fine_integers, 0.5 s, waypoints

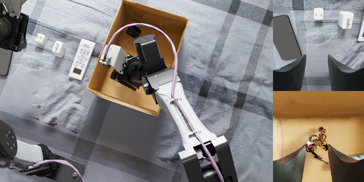R 336 127 52, 0 71 -70, 100 -1 0, 39. L 305 431 155, 37 -1 -93, 0 -100 1, 40. Camera 140 13 965, 17 6 -98, 33 -94 0
33578,12701,5223,-17641,-17523,-7328,3886,30514,43135,15520,30702,-9,5956,3981

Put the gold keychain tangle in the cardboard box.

33629,12671,4574,-17819,-17457,-7196,6424,30521,43126,15536,30688,-11,5983,4022
